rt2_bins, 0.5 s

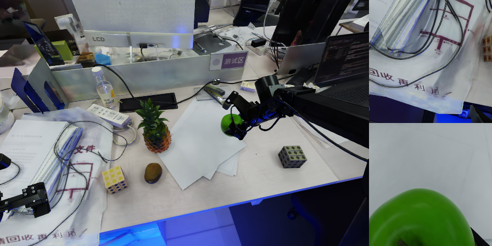R 464 -225 88, 41 40 -82, 68 -73 -1, 76. L 256 345 185, 41 8 -91, 18 -98 0, 87. Camera 75 25 603, 64 -12 -76, -19 -98 0

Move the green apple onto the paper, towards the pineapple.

0 140 213 122 126 129 127 69 128 128 128 128 128 128 0
